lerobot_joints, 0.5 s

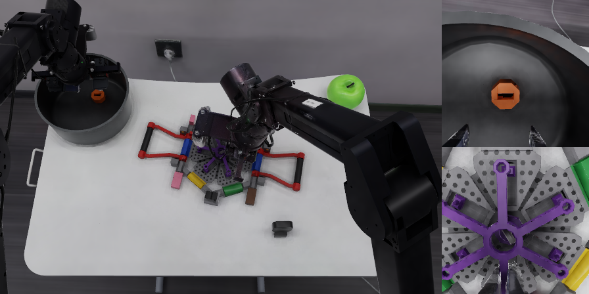R joints 31 127 90 -43 -8 -47, 378 -57 44, 5 21 -98, 98 -22 0, 5. L joints -5 135 113 -52 1 -9, 518 254 68, 21 -5 -98, 6 -100 7, 42. Camera 19 -13 841, 42 -2 -91, 0 -100 2
{"right_j1.pos": 30.5, "right_j2.pos": 126.9, "right_j3.pos": 89.7, "right_j4.pos": -42.6, "right_j5.pos": -8.0, "right_j6.pos": -46.8, "right_grip.pos": 6, "left_j1.pos": -5.0, "left_j2.pos": 135.3, "left_j3.pos": 113.3, "left_j4.pos": -52.2, "left_j5.pos": 1.2, "left_j6.pos": -8.7, "left_grip.pos": 48}

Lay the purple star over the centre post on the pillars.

{"right_j1.pos": 30.4, "right_j2.pos": 127.5, "right_j3.pos": 89.7, "right_j4.pos": -41.9, "right_j5.pos": -8.1, "right_j6.pos": -46.8, "right_grip.pos": 0, "left_j1.pos": -5.0, "left_j2.pos": 135.3, "left_j3.pos": 113.3, "left_j4.pos": -52.2, "left_j5.pos": 1.2, "left_j6.pos": -8.7, "left_grip.pos": 48}
